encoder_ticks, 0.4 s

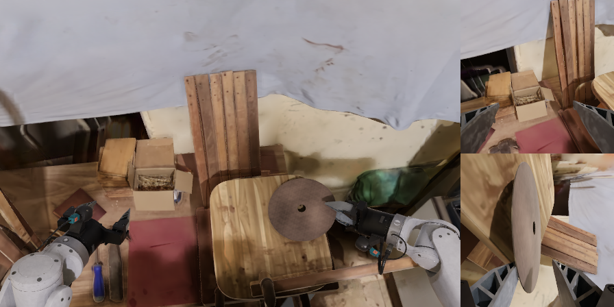R joints 11 18 -17 -119 -11 -43 13, 367 -235 55, 54 77 -34, 19 28 94, 32. L joints 1 26 -28 -136 -117 52 10, 357 293 151, 78 -24 -57, -28 -96 2, 83. Camera 23 35 974, 49 -2 -87, -6 -100 -1
2169,2253,1850,693,1928,1555,2200,32,2065,2349,1733,500,719,2639,2160,83

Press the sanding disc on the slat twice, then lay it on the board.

2165,2251,1809,698,1869,1564,2143,82,2065,2349,1733,500,719,2639,2160,83
